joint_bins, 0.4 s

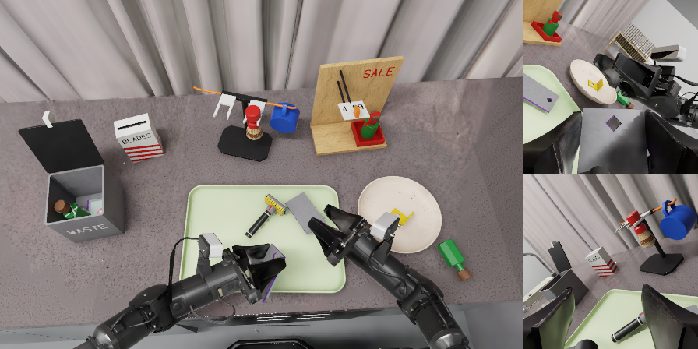R joints 8 58 -20 -53 -50 76, 267 -124 172, 71 70 1, 58 -58 -56, 59. L joints -46 65 -32 43 -27 -78, 190 -21 162, 40 -91 -15, -65 -39 65, 56. Camera 17 -8 848, 46 0 -89, -3 -100 -2

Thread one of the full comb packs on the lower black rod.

169 96 139 140 143 153 154 146 130 122 151 87 87 116
